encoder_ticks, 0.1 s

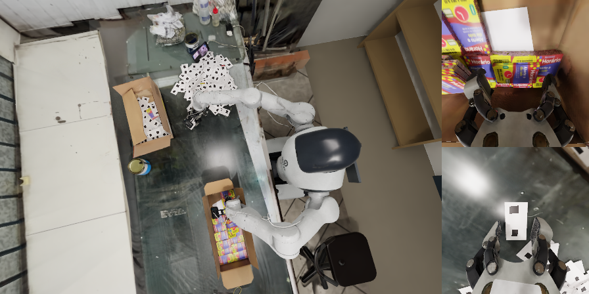R joints -3 -54 -5 -27 -16 -49 36, 626 -388 21, 39 32 -87, 70 -72 5, 66. L joints 137 72 -112 -96 -78 23 -28, 445 211 55, 11 1 -99, 9 -100 0, 107. Camera 475 48 1388, -2 -17 -99, -99 12 0
2014,1435,1994,1746,1860,1485,2456,66,3603,2871,772,960,1158,2315,1729,107

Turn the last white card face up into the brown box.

2003,1418,1991,1777,1851,1476,2438,66,3602,2871,772,960,1158,2315,1729,108
